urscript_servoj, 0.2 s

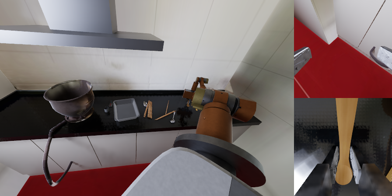R joints 94 -46 -19 -50 20 101 2, 327 -1008 21, 0 -1 -100, -89 -45 1, 14. L joints 71 99 -94 -83 10 44 -17, 667 448 -88, 76 -1 -65, 1 -100 3, 84. Base. Head -47 38. Camera 101 -40 681, 52 -61 -59, -72 -69 7
servoj([1.6367, -0.8051, -0.3230, -0.8739, 0.3412, 1.7715, 0.0298]) # right
rq_move(212) # right
servoj([1.2418, 1.7303, -1.6492, -1.4405, 0.1717, 0.7747, -0.2980]) # left
rq_move(1) # left
set_base([0.000, 0.000, 0.0000])
set_head([-0.8155, 0.6595])

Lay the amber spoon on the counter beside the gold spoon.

servoj([1.6386, -0.8102, -0.3230, -0.8622, 0.3410, 1.7613, 0.0301]) # right
rq_move(165) # right
